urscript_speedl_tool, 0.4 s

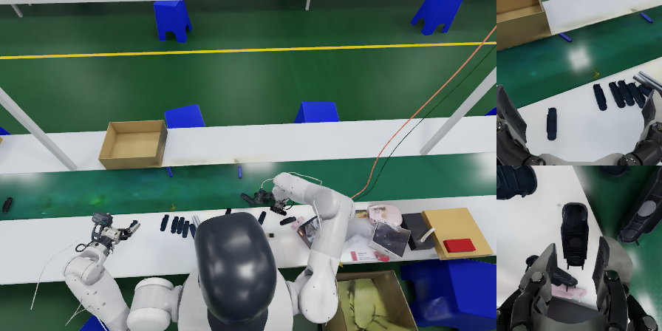R 162 1254 567, 0 100 0, 39 0 92, 40. L -505 1033 425, 29 28 91, 95 0 -30, 126. Camera 1280, 0 83 56, 100 0 0

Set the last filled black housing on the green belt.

speedl(in_tool([-0.001, -0.001, 0.025, 0.00, 0.00, 0.00]), a=5) # right
rq_move(171) # right
speedl(in_tool([0.000, 0.000, 0.000, 0.00, 0.00, 0.00]), a=5) # left
rq_move(0) # left
